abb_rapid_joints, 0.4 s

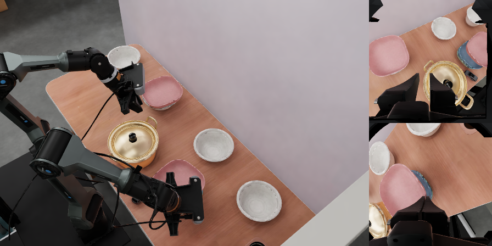R joints -50 81 -44 25 55 -28, 214 -284 98, 32 16 -93, -50 -81 -31, 3. L joints -11 78 -54 -17 50 30, 302 57 155, 36 -30 -88, -52 -85 7, 24. Camera -38 -667 1086, 36 49 -79, 81 -59 0
T_ROB_R: MoveAbsJ [-50.1,81.0,-44.2,25.2,54.8,-28.3], vmax, fine, tool0;
T_ROB_R: g_MoveTo 2.5;
T_ROB_L: MoveAbsJ [-11.4,78.3,-54.0,-17.2,49.6,30.1], vmax, fine, tool0;
T_ROB_L: g_MoveTo 24.4;

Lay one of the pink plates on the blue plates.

T_ROB_R: MoveAbsJ [-50.5,81.5,-43.8,25.6,55.2,-28.2], vmax, fine, tool0;
T_ROB_R: g_MoveTo 0.0;
T_ROB_L: MoveAbsJ [-0.9,81.6,-54.1,-22.3,47.5,22.4], vmax, fine, tool0;
T_ROB_L: g_MoveTo 24.8;
